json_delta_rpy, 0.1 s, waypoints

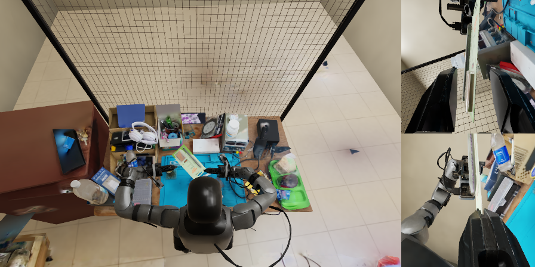R 239 -5 142, -2 99 16, 39 15 -91, 1. L 240 146 175, 24 -96 -12, 29 18 -94, 30. Camera -120 36 1118, 50 -1 -86, 1 -100 2

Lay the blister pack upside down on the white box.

{"right": {"position": {"x": 0.9, "y": -2.0, "z": 1.8}, "rotation": {"roll": 0.5, "pitch": 5.1, "yaw": 0.8}, "grip": 0.00}, "left": {"position": {"x": -3.6, "y": -5.9, "z": -0.7}, "rotation": {"roll": 0.1, "pitch": 0.0, "yaw": -1.7}, "grip": 0.37}}
